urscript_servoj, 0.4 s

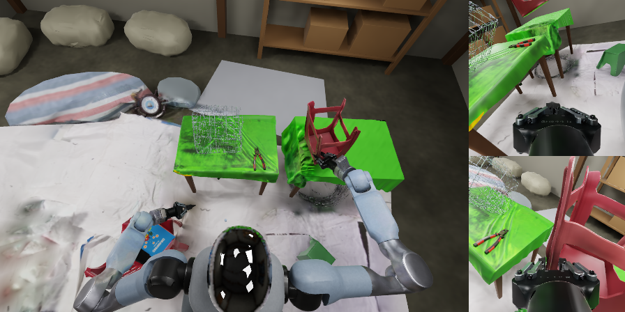R joints -14 12 -23 93 54 -22 -22, 612 -379 695, 73 34 -60, 57 -78 25, 25. L joints 90 -38 -33 -97 -12 -18 43, 349 247 475, 46 -72 -52, -89 -37 -28, 0. Camera -4 18 1773, 47 2 -88, 7 -100 1
servoj([-0.2512, 0.2074, -0.3957, 1.6164, 0.9427, -0.3822, -0.3875]) # right
rq_move(195) # right
servoj([1.5685, -0.6655, -0.5713, -1.6936, -0.2103, -0.3058, 0.7539]) # left
rq_move(255) # left

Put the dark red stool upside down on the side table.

servoj([-0.3263, 0.3357, -0.3346, 1.5191, 0.9083, -0.3348, -0.2747]) # right
rq_move(255) # right
